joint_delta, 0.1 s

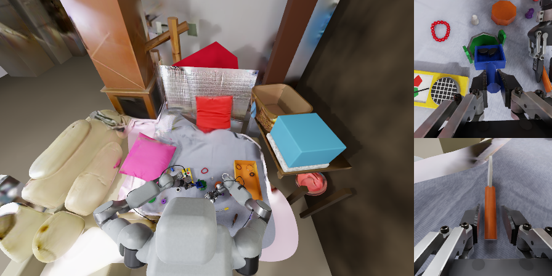R joints -20 62 -41 55 19 27 -75, 348 -10 13, -41 71 -57, 85 52 3, 30. L joints 24 -39 32 -103 -43 41 20, 461 66 123, 27 -53 -80, -87 -50 3, 15. Camera -60 -49 1330, 65 2 -76, 5 -100 2

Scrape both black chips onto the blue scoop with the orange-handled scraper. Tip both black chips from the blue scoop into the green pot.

R500500500500500500500501 L186482840506266502358485
